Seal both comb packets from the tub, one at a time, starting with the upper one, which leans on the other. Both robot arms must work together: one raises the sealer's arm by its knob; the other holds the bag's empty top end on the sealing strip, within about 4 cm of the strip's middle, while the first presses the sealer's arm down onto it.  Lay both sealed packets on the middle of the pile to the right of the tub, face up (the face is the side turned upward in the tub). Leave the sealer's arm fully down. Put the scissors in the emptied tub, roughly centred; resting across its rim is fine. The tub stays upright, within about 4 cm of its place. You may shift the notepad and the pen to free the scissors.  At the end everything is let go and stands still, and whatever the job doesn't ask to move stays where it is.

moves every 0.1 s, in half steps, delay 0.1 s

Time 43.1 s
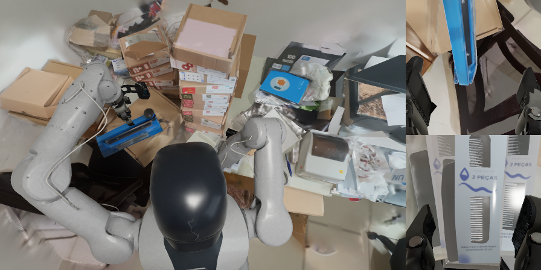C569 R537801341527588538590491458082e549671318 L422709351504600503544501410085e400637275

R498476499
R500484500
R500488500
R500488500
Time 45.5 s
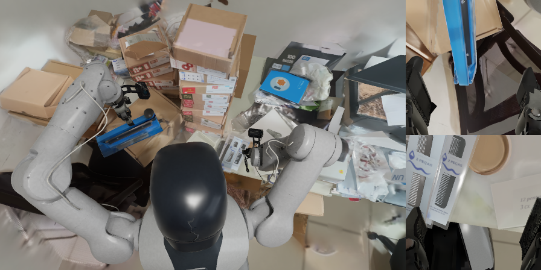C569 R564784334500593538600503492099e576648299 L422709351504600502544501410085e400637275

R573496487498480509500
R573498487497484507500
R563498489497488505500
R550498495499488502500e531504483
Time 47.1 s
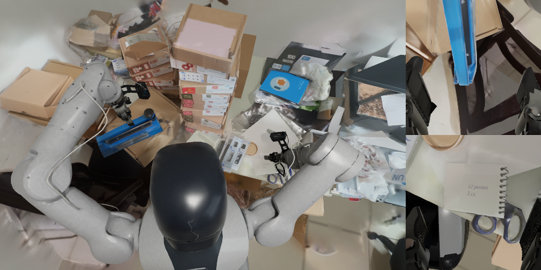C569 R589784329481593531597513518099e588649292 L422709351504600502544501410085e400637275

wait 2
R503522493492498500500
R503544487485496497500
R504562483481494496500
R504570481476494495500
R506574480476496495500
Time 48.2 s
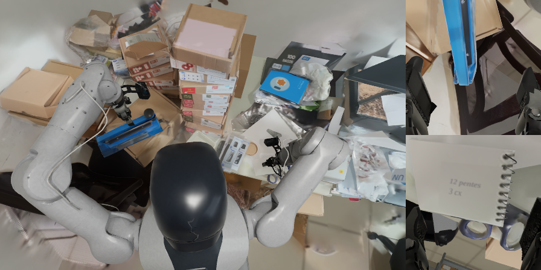C569 R591806324485599506597513521099e591667303 L422709351504600502544501410085e400637275

R495542497
R497530495
R497514495
R485504497
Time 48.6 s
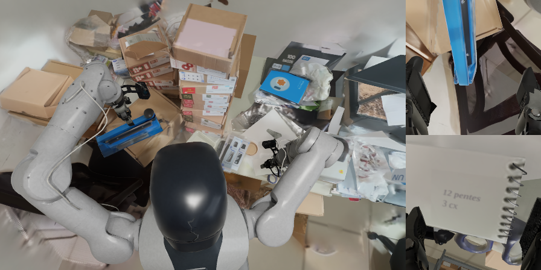C569 R591813323485599504597514521099e591673306 L422709351504600502544501410085e400637275

R472502494
R457502490
R448500489e500496500
R444500488e500498500
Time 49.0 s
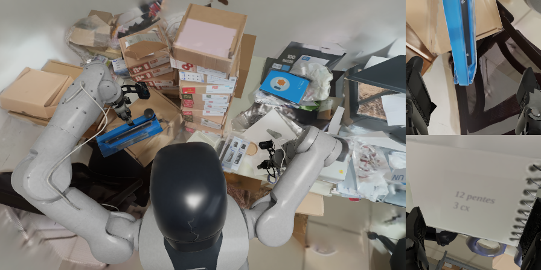C569 R585814322486599504597513521099e590673307 L422709351504600502544501410085e400637275

R444500488
R448502489
R453506490
R469506491
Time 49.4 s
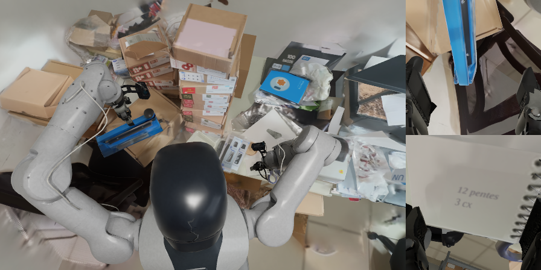C569 R575814320485599504597514521099e590673307 L422709351504600502544501410085e400637275

R484502493
R500486498
R504472501
R522460499503506497487
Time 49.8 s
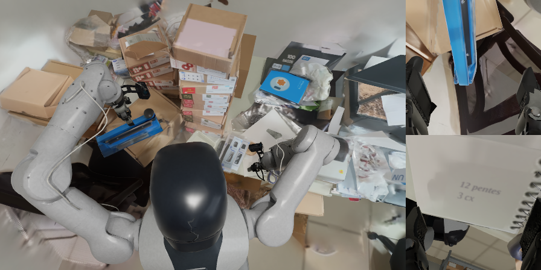C569 R573813319485599503597514521099e589672307 L422709351504600502544501410085e400637275

R537454493507514494487e527456459
R551466480511524493491e542466451
R553478471515530492500
R555486463514534491500
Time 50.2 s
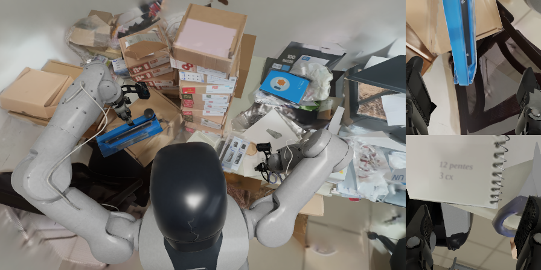C569 R581806316490599511599509510087e594665300 L422709351504600502544501410085e400637275

R550488466513530493500
R531492476507520496500
R527492482505516497500
R527492483507516494500
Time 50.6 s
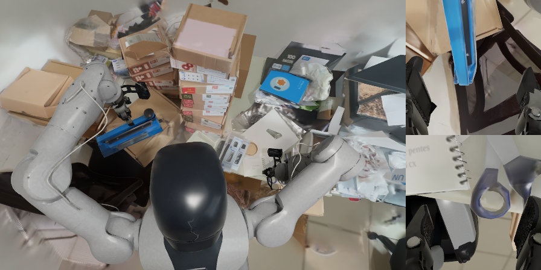C569 R590804311498598520600504492087e599663294 L422709351504600502544501410085e400637275

R528494481505516495500e521498475
R519496485503512497500e519498477
R515496492504510499500
R513496493504508499500
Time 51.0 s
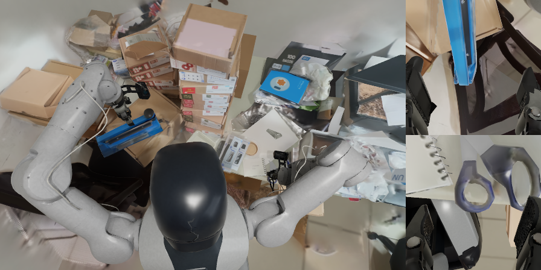C569 R595803308503597524599501483087e602663290 L422709351504600502544501410085e400637275

R513496493503508497500
R510496491503508497500
R510496491504508499500
R510498491502506500500
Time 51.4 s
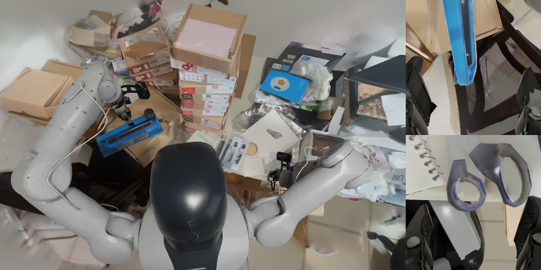C569 R598802306506596526597500478087e603662289 L422709351504600502544501410085e400637275

R505498495
hold
hold
hold
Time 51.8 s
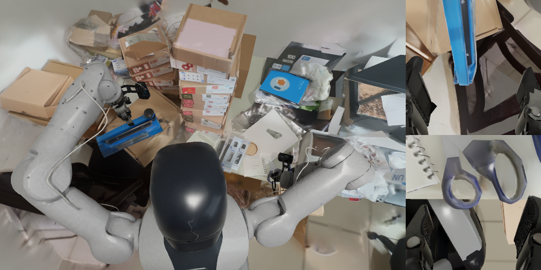C569 R599802305507596527597500476087e604663288 L422709351504600502544501410085e400637275

hold
R509510496494502501500
R517518492488504503500
R530534487479508505500
R537544483473510506500
R531544491482506502500
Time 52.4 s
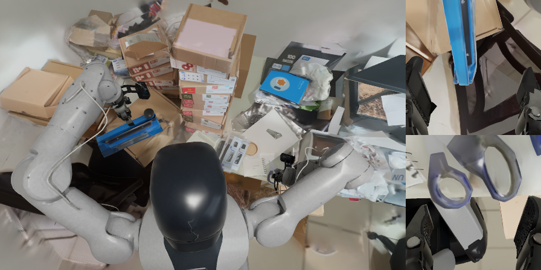C569 R603807303504599515596500472087e604665289 L422709351504600503544501410085e400637275

R517542494492502502500
R504536493
R501530496
R499520496
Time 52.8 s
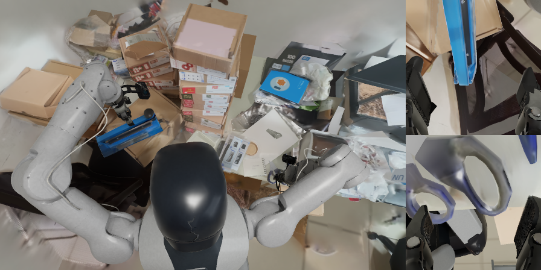C569 R606814302503600509595500470087e607672290 L422709351504600503544501410085e400637275

R501512496
R501506498500500498463e508506492
R500502500500500498463e506504492
R496500501500500502475
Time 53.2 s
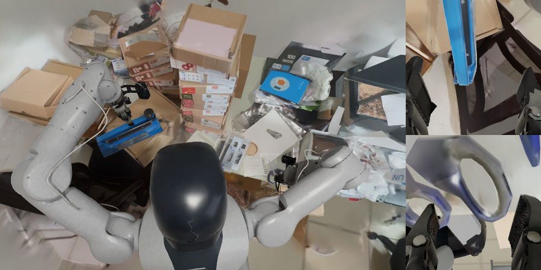C569 R606816301504600509595499470071e608674290 L422709351504600503544501410085e400637275

R498500500500500502483
R500500500500500500483
R500500500500500500483
R500498492
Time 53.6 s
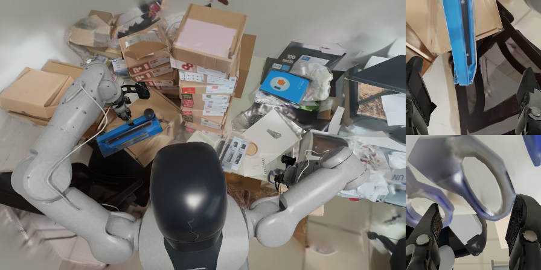C569 R606816302503600509595499470068e609674289 L422709351504600503544501410085e400637275

R498498484
R499496461
R497494443
R495492427
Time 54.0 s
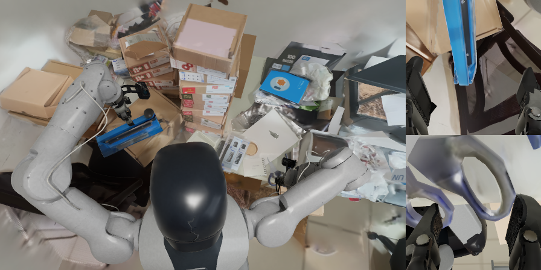C569 R606815297503600509595500470068e609674289 L422709351504600503544501410085e400637275

R495490425
R499494451
R498476466
R497458468
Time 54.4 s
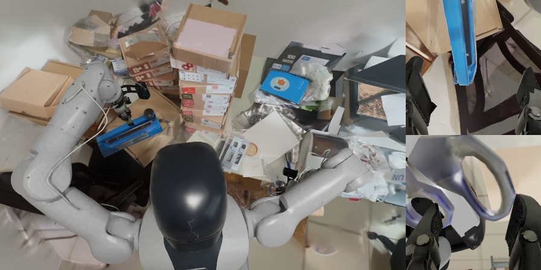C569 R605814284503600509595500469068e608671287 L422709351504600503544501410085e400637275

R495434481e469436497
R494420501e455418494
R496432517
R499450513
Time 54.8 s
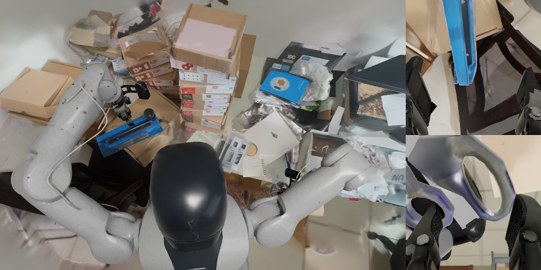C569 R603801282502600508595500469068e603661287 L422709351504600503544501410085e400637275

R501474506
R503490503
hold
hold
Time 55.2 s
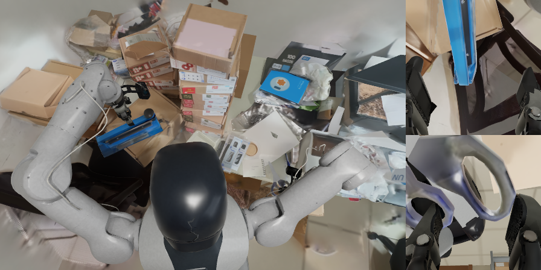C569 R603797283503600509595500470068e599655287 L422709351504600503544501410085e400637275

hold
R490496511500498498490
R480494521500496498490
R464490541500492500490
R457486553500488500490
R455486554502488501490
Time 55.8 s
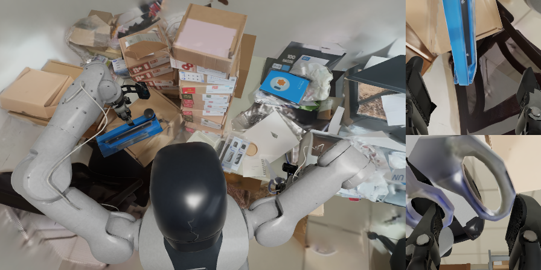C569 R599795288504600508596498473068e597653288 L422709351504600503544501410085e400637275

R454488552500490502490
R453488554500488500490
R450486561502486500490
R469490536502492500490e501496496
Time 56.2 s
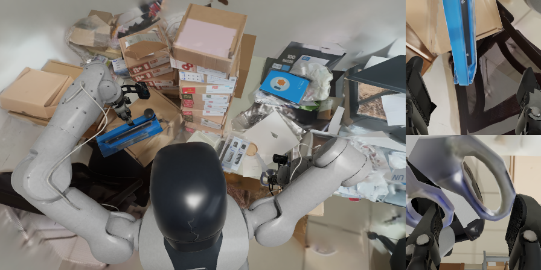C569 R589793298503600508598499480068e594651289 L422709351504600503544501410085e400637275

R466494532502492500490e503502497
R450496540500490502490
R442496544500486502490
R443500538500484500490
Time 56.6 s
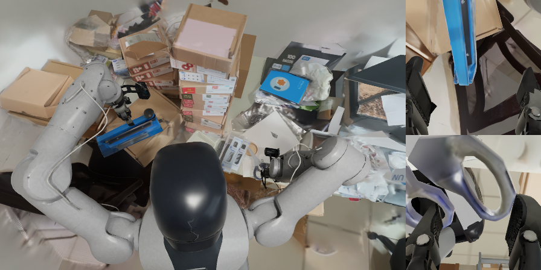C569 R581791306502600509599499487068e592651290 L422709351504600503544501410085e400637275

R438502535500484500490
R434502536500482500490
R460502522500488500490e499514515
R460504522500490500490e501516514
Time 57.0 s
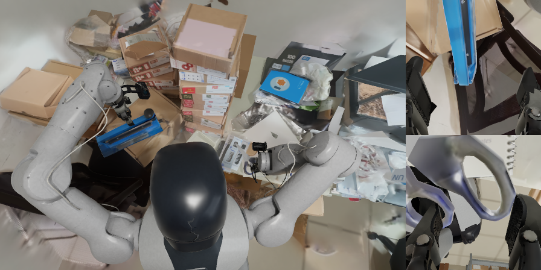C569 R569791313502600509600499498068e589653295 L422709351504600503544501410085e400637275

R445504527498488500490
R430504535500482502490
R460504522500488500490
R461504517500490500490
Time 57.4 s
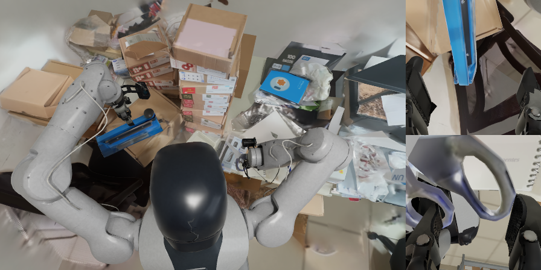C569 R559791319500600509600499506068e586656300 L422709351504600503544501410085e400637275

R447504527500486500490
R432504534500482500490
R460504522500488498490e484516520
R459506520500490500490e488518519
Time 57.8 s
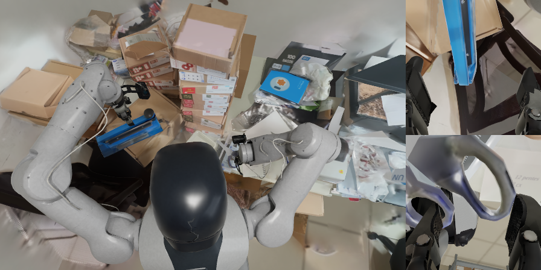C569 R549792324500600509599499516068e580658305 L422709351504600503544501410085e400637275

R444508525499490502490
R433506532500486500490
R435510529500488500490
R433514528500490500490
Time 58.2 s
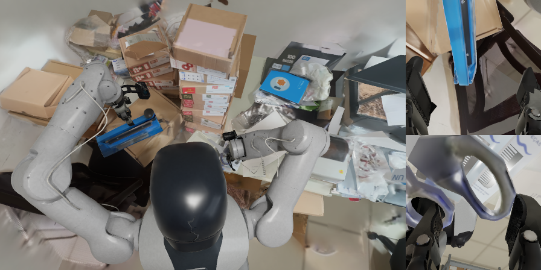C569 R539793329499600509597499523068e575661309 L422709351504600503544501410085e400637275

R438514525500492500490
R436514523500492500490e465530525
R434516524500492498490e465534525
R441514520500494500490
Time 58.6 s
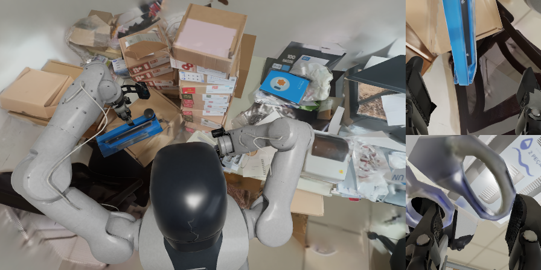C569 R526795335499600509596499528068e567666314 L422709351504600503544501410085e400637275

R445520519500494502490
R445528519500494500490
R458532512
R476530503
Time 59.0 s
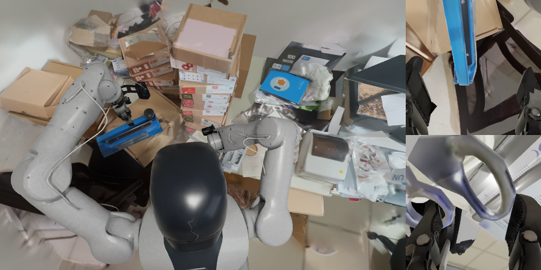C569 R515799339498600509595499532068e559671318 L422709351504600503544501410085e400637275

R491522498
R495514497
R498506499
hold
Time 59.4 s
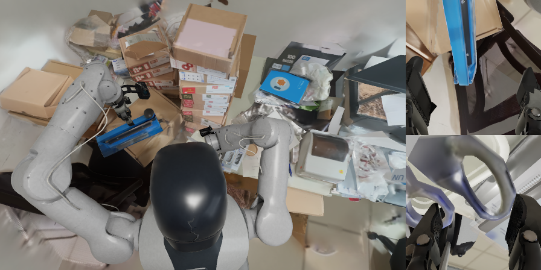C569 R514803339499600509595499532068e557675319 L422709351504600503544501410085e400637275

R498502500500500500514
R498502500500500500514
R498502499500500500511
hold
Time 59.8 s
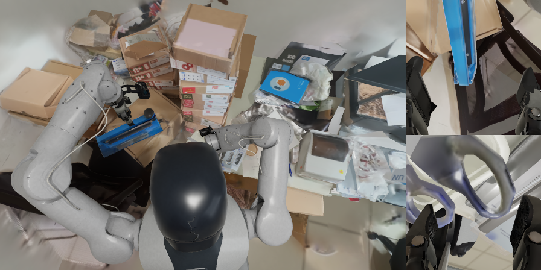C569 R513803340498600509595499532079e557675319 L422709351504600503544501410085e400637275

hold
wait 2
R500486500
R500474500
R504448501
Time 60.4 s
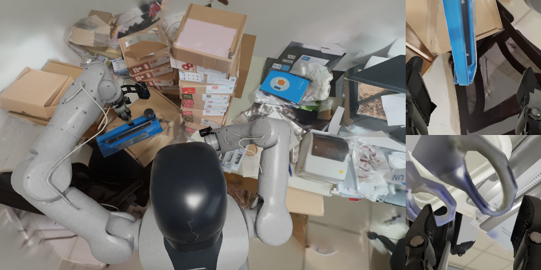C569 R513802339499600508595499532080e557674318 L422709351504600503544501410085e400637275

R508430498
R522414489
R536410479e564434458
R543410474e573438450
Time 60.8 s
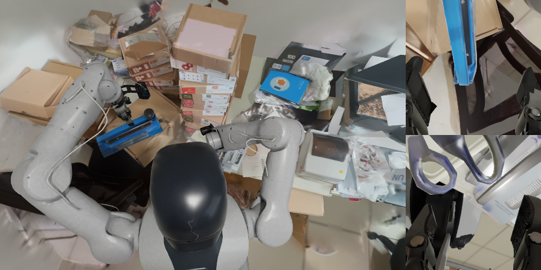C569 R516788336499600508595498533080e562663313 L422709351504600503544501410085e400637275

R539412473
R541408472
R545408473
R537426481
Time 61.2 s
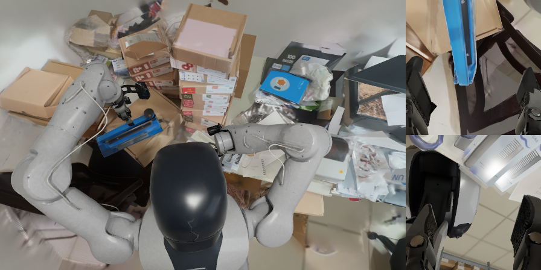C569 R525771329499600508595499533080e574652303 L422709351504600503544501410085e400637275

R526444488
R513470495
R504488501e516500490
Re510506500
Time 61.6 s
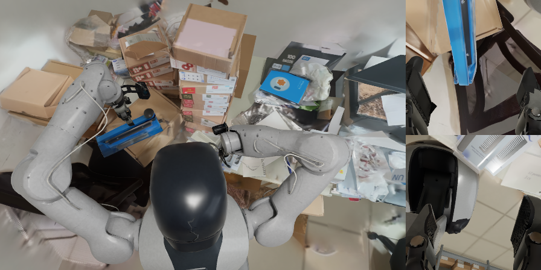C569 R529762327499600509595498532080e580645294 L422709351504600503544501410085e400637275

hold
hold
hold
hold
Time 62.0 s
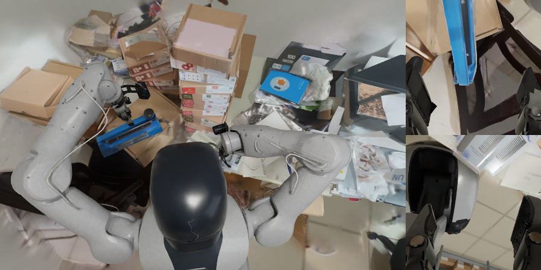C569 R529762327499600509595498532080e581646294 L422709351504600503544501410085e400637275

hold
hold
hold
hold
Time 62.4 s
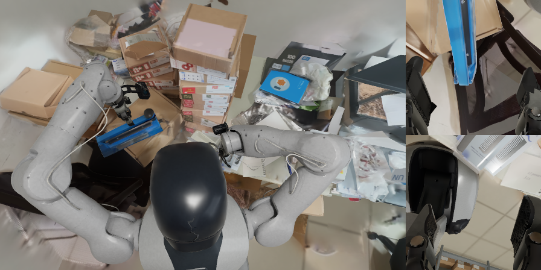C569 R529762327499600509595499532080e582646293 L422709351504600503544501410085e400637275

hold
hold
hold
hold
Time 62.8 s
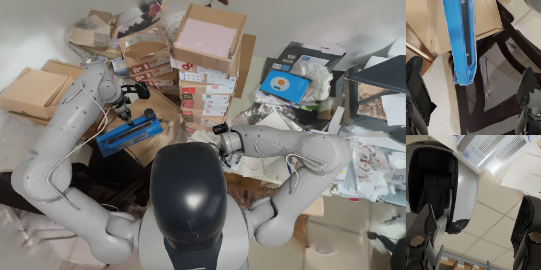C569 R529762327498600509595499532080e582646293 L422709351504600503544501410085e400637275

hold
hold
hold
hold
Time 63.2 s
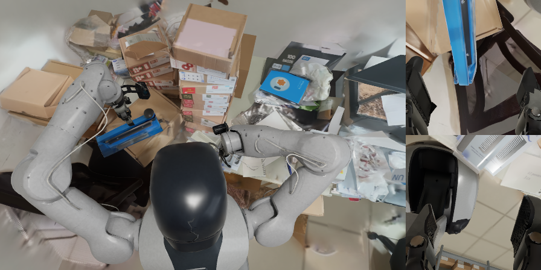C569 R529762327499600509595499532080e582646293 L422709351504600503544501410085e400637275

done
